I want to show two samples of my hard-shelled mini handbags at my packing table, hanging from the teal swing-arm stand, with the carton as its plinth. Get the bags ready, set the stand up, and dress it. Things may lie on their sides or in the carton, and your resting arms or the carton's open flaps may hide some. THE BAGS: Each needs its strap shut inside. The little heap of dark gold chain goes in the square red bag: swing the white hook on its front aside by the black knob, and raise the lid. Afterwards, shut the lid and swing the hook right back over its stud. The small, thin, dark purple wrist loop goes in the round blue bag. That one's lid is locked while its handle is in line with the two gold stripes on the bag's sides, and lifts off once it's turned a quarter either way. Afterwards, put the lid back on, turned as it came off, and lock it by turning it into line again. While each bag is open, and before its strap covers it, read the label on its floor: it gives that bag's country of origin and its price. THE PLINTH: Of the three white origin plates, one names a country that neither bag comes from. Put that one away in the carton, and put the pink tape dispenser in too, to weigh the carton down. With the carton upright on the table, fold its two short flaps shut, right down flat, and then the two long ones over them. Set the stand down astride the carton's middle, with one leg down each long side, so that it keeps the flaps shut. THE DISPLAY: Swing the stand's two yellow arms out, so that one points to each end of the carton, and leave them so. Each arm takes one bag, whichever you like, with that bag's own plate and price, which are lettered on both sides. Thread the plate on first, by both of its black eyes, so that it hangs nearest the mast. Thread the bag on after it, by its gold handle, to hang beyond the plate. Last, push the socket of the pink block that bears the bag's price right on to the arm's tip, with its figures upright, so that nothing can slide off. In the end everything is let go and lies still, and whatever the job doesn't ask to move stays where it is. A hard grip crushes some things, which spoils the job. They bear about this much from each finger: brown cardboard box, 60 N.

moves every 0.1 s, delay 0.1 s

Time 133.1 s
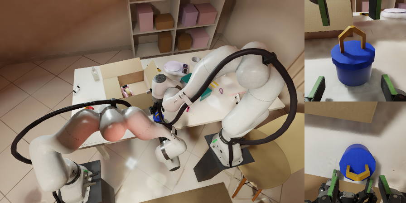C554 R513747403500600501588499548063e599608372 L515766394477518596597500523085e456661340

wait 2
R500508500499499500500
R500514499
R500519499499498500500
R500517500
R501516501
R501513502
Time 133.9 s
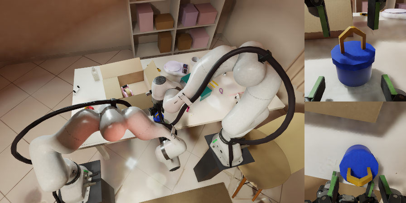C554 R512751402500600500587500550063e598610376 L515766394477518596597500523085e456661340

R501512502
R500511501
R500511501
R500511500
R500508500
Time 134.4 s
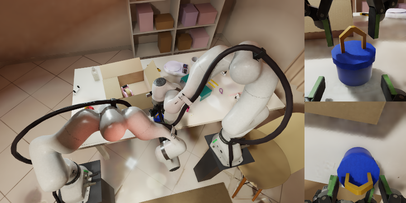C554 R513755402500600499587500550063e596611379 L515766394477518596597501523085e456661340

R499505500
R499502500
hold
hold
hold
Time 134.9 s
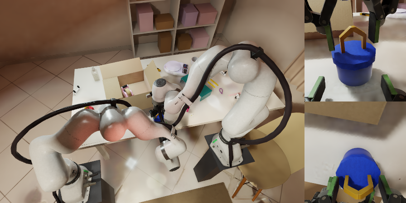C554 R513757402500600499587501550063e595612381 L515766394477518596597501523085e456661340

hold
hold
hold
hold
hold
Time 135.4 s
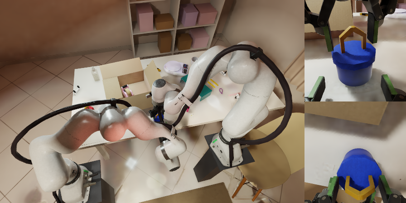C554 R512757402500600500587500550063e595612380 L515766394477518596597501523085e456661340

hold
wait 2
R501500500500499500460
R501500500500499500460
R501500500500499500460
R501500500500500500460
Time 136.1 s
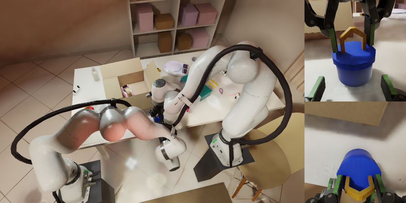C554 R512757402500600500587500550048e595612380 L515766394477517596597501523085e456660340

R501500500499500500460
R501500500499500500460
R501500500499500500460
hold
hold
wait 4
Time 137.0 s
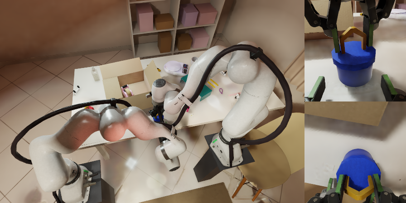C554 R512757402500600500587500550045e595612380 L515766394477517596597500523085e456660340

hold
hold
R500500498
R500500498
R500500498
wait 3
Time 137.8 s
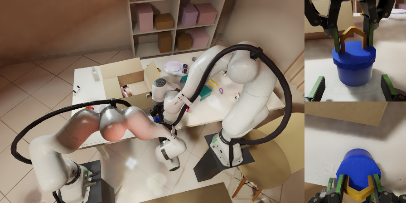C554 R512757402500600499587501550045e595612380 L514766394477517596597500523085e456660340

hold
L500500506
L499499511
L498500515
L498501517
L499503518
L499504518
L500505517
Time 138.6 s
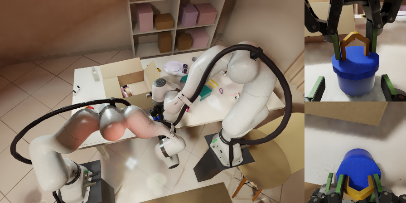C554 R512757402500600499587501550045e595612380 L513765398476516596597500524085e456660341

L501505516
L503505514
L504504514
L505504514
L505504514e494506513
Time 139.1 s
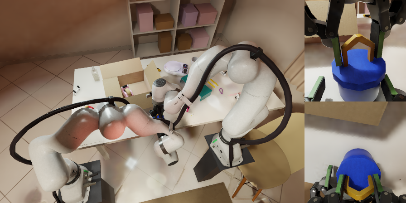C554 R512757402500600499587500550045e595612380 L511766402475517595597500525085e455660342

L505504512e494507513
L505505509
L505506506
L506506503
L506507502499503501500
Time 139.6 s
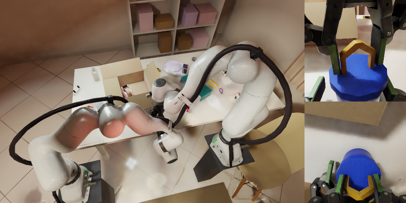C554 R512757402500600499587500550045e595612380 L511765405475516596597499525085e454660344

L505507501
L502506502
L500504501
hold
hold
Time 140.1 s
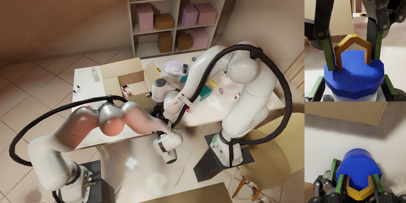C554 R513757402500600499587500550045e595612380 L512767406478518596597500522085e453661345

L501498500
L501498500
L501498501
L501498501
L501498500
hold
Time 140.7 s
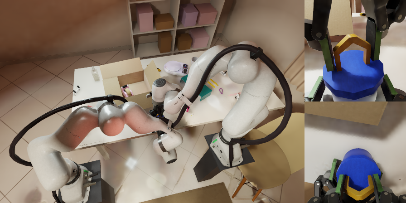C554 R513757402500600499587500550045e595612380 L512767406478518596597500522085e453661346

hold
hold
hold
hold
hold
hold
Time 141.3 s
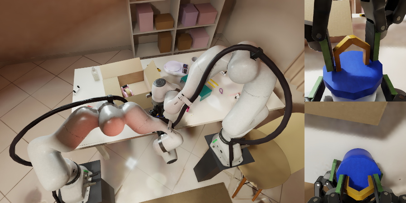C554 R513757402500600499587500550045e595612380 L512767405478517596597500523085e453661345

hold
hold
L499500501500499500460
L499500501500499500460
L499500501500499500460
L498501500499500500460
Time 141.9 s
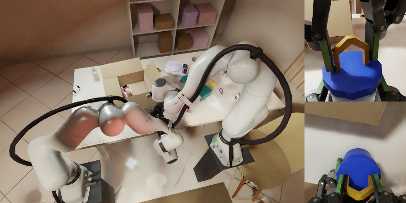C554 R513757402500600499587500550045e595612380 L513767406477517596597500523071e453662345

L499501500499500500460
L498501500499500500460
L498501500499500500460
hold
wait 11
R500500500500515500490
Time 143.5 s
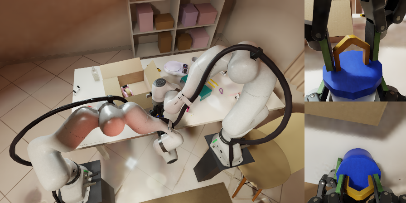C554 R513757402500600499587500550045e595612380 L512767406477517596597500523070e453661345

R500500499500530500490
R501500499501541500490
R501501500501546500490
R501500500501549500490
R501500500501550500490
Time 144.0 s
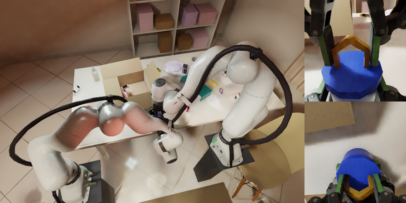C554 R512757402500600499599500511045e594612380 L512767406478518596597500523070e453661345

R501500499501551500490
R501500499501551500490
R501501499501551500490
R501501499500551500490
R501501499500551500490
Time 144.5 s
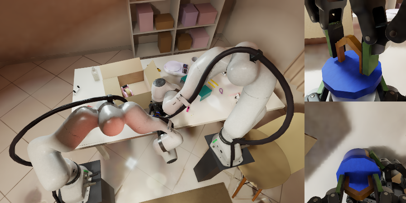C554 R513756403501600499586499449045e594612378 L512767406477518596597501523070e453661345

R501501499500551500490
R501501499501536500490
R501501499501522500490
R501501499501510501490
R501501499501505501490
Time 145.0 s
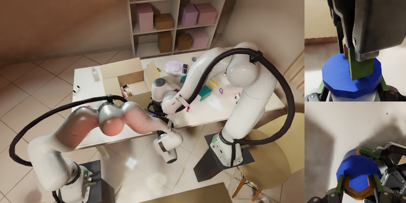C554 R513757403501600499553499415045e593611376 L512767406477518596597501523070e453661346

hold
hold
hold
hold
hold
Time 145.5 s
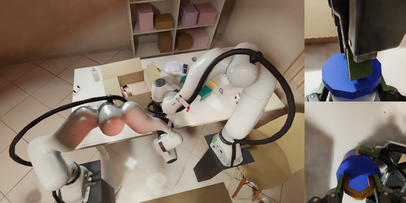C554 R513757403501600499550499413045e593611376 L512767406477518596597501523070e453661346

hold
hold
hold
hold
hold
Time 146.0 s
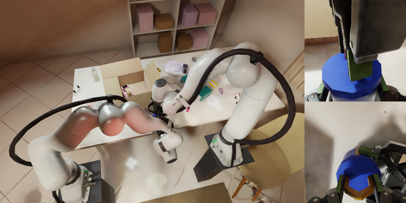C554 R513757403500600500550500413045e593611375 L512767406477518596597501523070e453661346

R500493499
R500485500
R491473502
R481463504
R473462505
R471467505
R474476505499498498490
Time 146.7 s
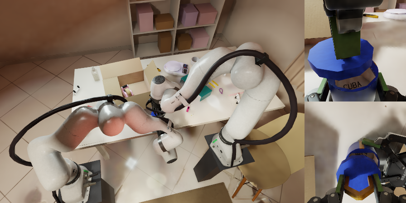C554 R509749403498600500548501413045e595610373 L512767406477518596597501523070e453661346

R479483505498498498490
R482488505498499498490
R483491504498499498490
R484494503498499498490
R484495503498499498490
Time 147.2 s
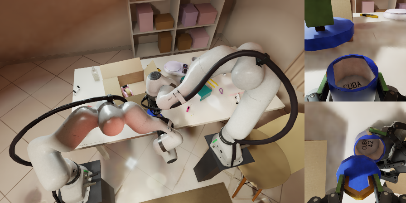C554 R503743405498600501549502413045e595610372 L512767406477518596597501523070e453661346

R484495503498499498490
R484495504498499498490
R487496503498499497490
R490497503498499497490
R492499503498499498490
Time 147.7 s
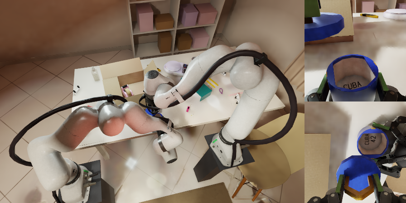C554 R500742405498600500549501413045e594610373 L512767406477518596597501523070e453661346

R493499503
R494499502
R494499503
R494499502
R496500502
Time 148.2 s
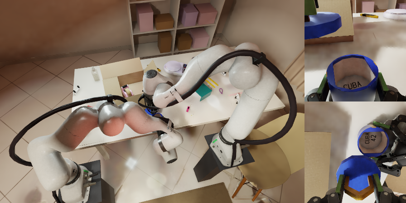C554 R499742405499600500549500413045e593611374 L512767406477518596597501523070e453661346

R498500502
R500500502
R501500502
R502500501
hold
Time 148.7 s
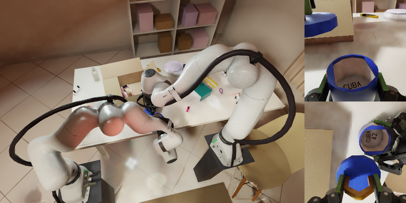C554 R498742405500600498550499413045e592611375 L512767406477518596597501523070e453661346

hold
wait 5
R514501509
R526503517
R537504525
R530501521
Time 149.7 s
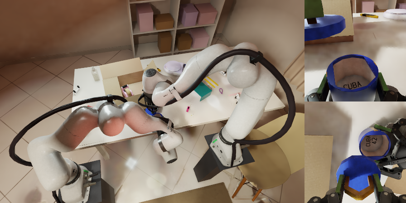C554 R502743408501600498550498414045e593611375 L512767406477518596597501523070e453661346

R531500521502501502490
R531499521502501503490
R536500523502501503490
R538506526502501503490
R538512526502501503490
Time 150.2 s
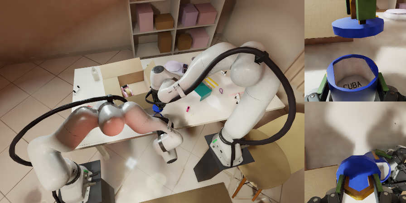C554 R514745416503600498550497414045e597610375 L512767406477518596597501523070e453661346

R529513520502500503490
R518520512502500503490
R508525506502500503490
R501531503502500503490
R498534504
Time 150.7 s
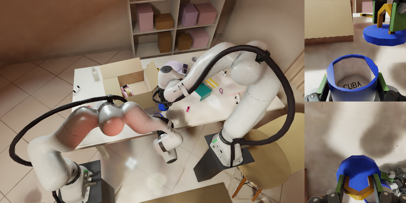C554 R524751422502600499550498413045e599610377 L512767406477518596597501523070e453661346

R497530505
R496527505
R495523504502502502490
R494519504502502502490
R493516503502502502490
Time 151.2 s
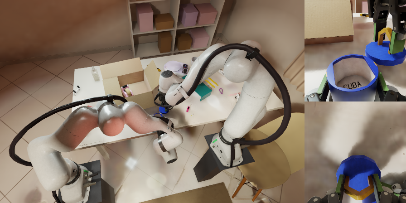C554 R525761422502600498551497414045e595612382 L512767406477518596597501523070e453661346

R493514503502502501490
R493513504503502501490
R492513504503502501490
R492513505503502502490
R492510504502502502490
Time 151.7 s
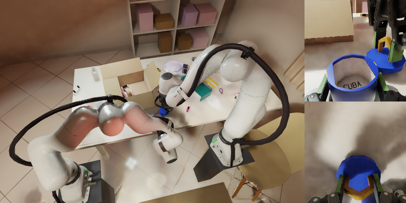C554 R525765421502600498551497414045e593614385 L512767406477518596597501523070e453661346

R492508505502502502490
R492505505502502502490
R492503505502501502490
R492503505502501502490
R492503505502501502490
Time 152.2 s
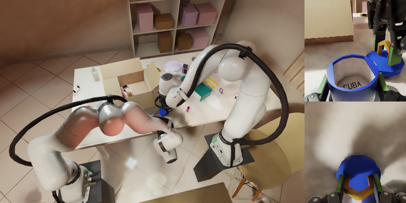C554 R525766422501600498551498414045e592615386 L512767406477518596597501523070e453661345

R494503504
R496503502
R498502501
hold
hold
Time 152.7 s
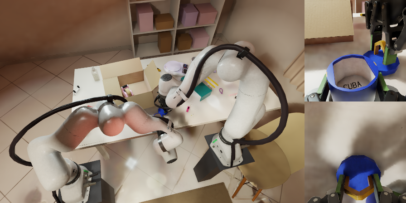C554 R523767423500600500550500414045e591616386 L512767406477518596597501523070e453661345

hold
hold
R500500500500500500519
R500500500500500500519
R500500500500500500519
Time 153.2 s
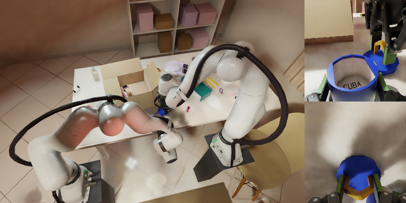C554 R523767423500600500550500413047e591616386 L512767406477518596597501523070e453661345

R500500500500500500513
hold
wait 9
R503480500
R505460501500499499500
R525448508498495498500
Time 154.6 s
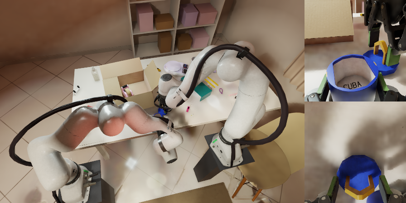C554 R523766423500600500550500413064e592615385 L512767406477518596597501523070e453661345

R546442512496490496500
R558449514495488496495
R562459512495487496495
R560468507495487496500
R547478500495490497500
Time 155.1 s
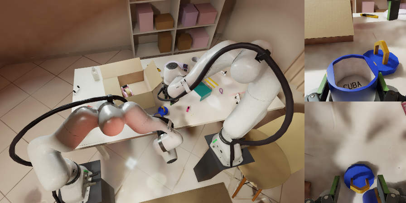C554 R535751431503600498558497419059e602609377 L512767406477518596597501523070e453661345

R544479500495490497500
R545478501495490497500
R549476504494489497500
R542478503495491498500
R542477504496490499495
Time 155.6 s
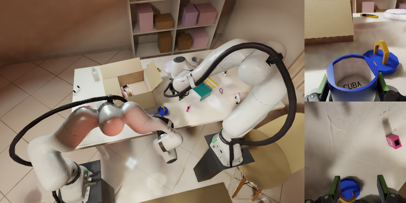C554 R549745436508600496567492426059e608606372 L512767406477518596597501523070e453661345

R542476504496489499495
R545475506496488498500
R539478503496490498500
R540477505498490498500
R542476507499489497500
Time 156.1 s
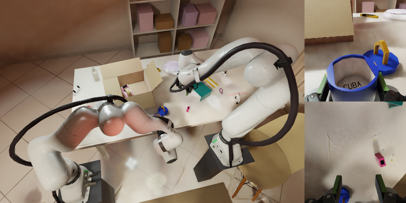C554 R561738442509599495574490434054e613605367 L512767406477518596597501523070e453661345

R546474510499487497500
R540478507499489497500
R540477508499489497500
R540476509500488496500
R543474512500487496500
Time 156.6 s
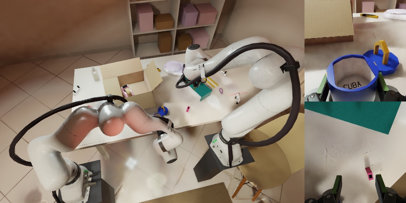C554 R573732449513599498581489442054e617604363 L512767406477518596597501523070e453661346

R536477508500489497500
R536475510500489497487
R537474512500488496487
R540472515501487496489
R534476511500489496500
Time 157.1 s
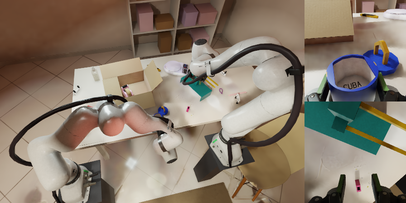C554 R585725456516599504587488452041e620604359 L512767406477518596597501523070e453661346

R535476512500489496500
R535475513501488495500
R538473517501487495500
R533477512501489496500
R535478513501488496500
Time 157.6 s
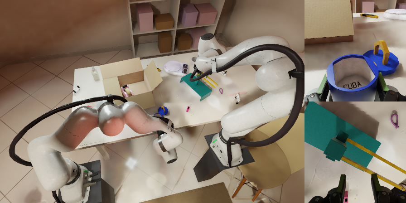C554 R596717465519597511592486462041e623604356 L512767406477518596597501523070e453661346

R538480513502487496500
R541480517503486495500
R534484513503488497500
R536490513503488497500
R539496512504487498500
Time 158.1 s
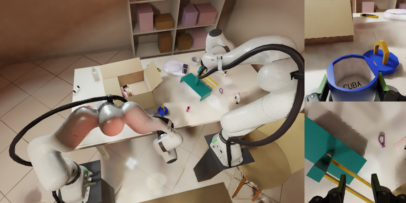C554 R608711472523596517595482473041e624604354 L512767406477518596597501523070e453661346

R545500513505486498500
R537502507504488499500
R535512500504490500500
R532520495505490501500
R535528492505490501500
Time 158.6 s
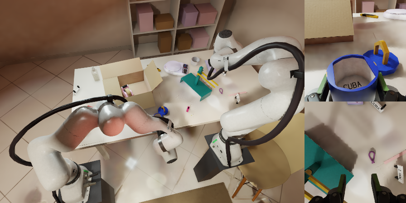C554 R622712478522594526597482483041e626604354 L512767406477518596597501523070e453661346

R529524491504491501500
R525529488503493502500
R521533487503494503500
R522540485504494504500
R519535486503495503500
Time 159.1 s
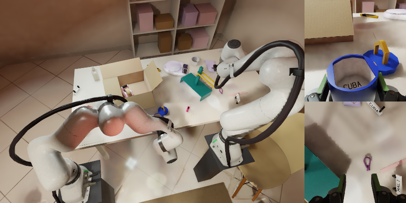C554 R631722476517593533598486488041e628604355 L512767406477518596597501523070e453661346

R519537485502496504500
R519538485502496504500
R520542485503496504500
R518535487502496503500
R518538486502496503500
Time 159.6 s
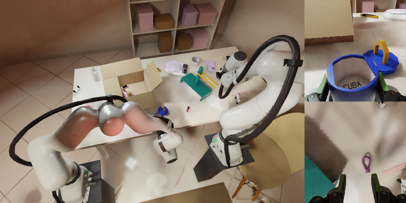C554 R638735472511592537599492491041e628604362 L512767406477518596597501523070e453661346

R518539486503496504500
R519540486503496504500
R519537486502496503500
R516534490501497502500
R512529495
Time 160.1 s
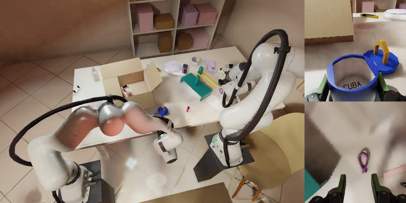C554 R643748467505591541600497494041e630606376 L512767406477518596597501523070e453661346

R508525499501499502500
R506521502
R507517503
R508514503
R508512503
